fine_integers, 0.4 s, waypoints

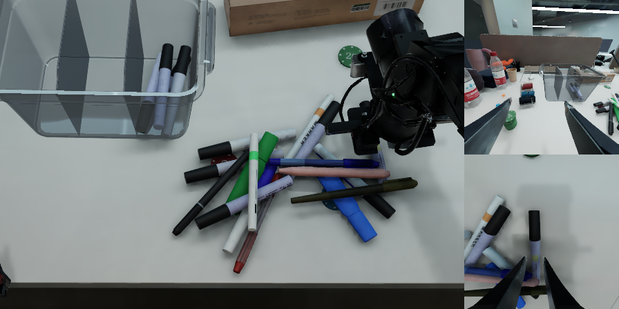R 421 -203 31, 15 1 -99, 14 -99 1, 30. L 250 300 178, 100 -1 -1, -1 -100 0, 88. Camera 0 1 847, 44 -1 -90, 2 -100 2
42098,-20255,3052,-31209,-2268,-2360,3045,25039,29962,17752,22281,-115,22037,8840

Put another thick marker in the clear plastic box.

42625,-20013,1379,-31096,-2279,-2453,3108,25039,29966,17762,22280,-117,22043,8840
